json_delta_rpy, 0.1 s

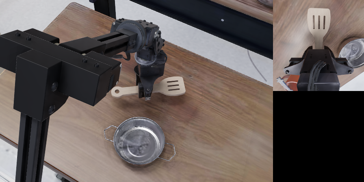R 360 42 48, -4 -1 -100, -76 -64 4, 27. Camera 30 -148 635, 45 28 -84, 53 -85 0

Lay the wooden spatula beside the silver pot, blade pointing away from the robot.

{"arm": {"position": {"x": -9.1, "y": 6.5, "z": -0.3}, "rotation": {"roll": -0.2, "pitch": 0.0, "yaw": 3.9}, "grip": 0.00}}
